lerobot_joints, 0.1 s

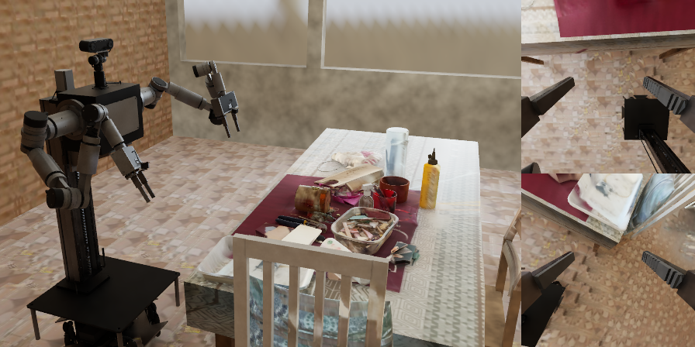R joints 161 -63 -99 -108 42 139 -5, 530 -371 246, 53 0 -85, 40 -88 25, 92. L joints -146 -58 120 -131 -67 134 -66, 476 408 257, 29 2 -96, -1 -100 -3, 92. Torso joints 562. Base. Head 0 4. Camera 1426 -1665 884, -34 87 -34, 93 37 0
{"right_j1.pos": 160.8, "right_j2.pos": -63.2, "right_j3.pos": -98.8, "right_j4.pos": -107.9, "right_j5.pos": 42.1, "right_j6.pos": 138.9, "right_j7.pos": -4.7, "right_grip.pos": 100, "left_j1.pos": -145.8, "left_j2.pos": -57.9, "left_j3.pos": 120.5, "left_j4.pos": -131.0, "left_j5.pos": -66.7, "left_j6.pos": 134.2, "left_j7.pos": -65.6, "left_grip.pos": 100, "t1.pos": 562.2, "forward.pos": 0.0, "left.pos": 0.0, "turn_left.pos": 0.0, "pan.pos": 0.0, "tilt.pos": 4.1}

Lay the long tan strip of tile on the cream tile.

{"right_j1.pos": 162.4, "right_j2.pos": -63.7, "right_j3.pos": -99.9, "right_j4.pos": -105.9, "right_j5.pos": 41.5, "right_j6.pos": 138.5, "right_j7.pos": -5.8, "right_grip.pos": 100, "left_j1.pos": -146.9, "left_j2.pos": -57.8, "left_j3.pos": 120.7, "left_j4.pos": -130.7, "left_j5.pos": -67.5, "left_j6.pos": 134.1, "left_j7.pos": -65.9, "left_grip.pos": 100, "t1.pos": 562.3, "forward.pos": 0.1, "left.pos": 0.0, "turn_left.pos": 0.1, "pan.pos": 0.0, "tilt.pos": 4.2}
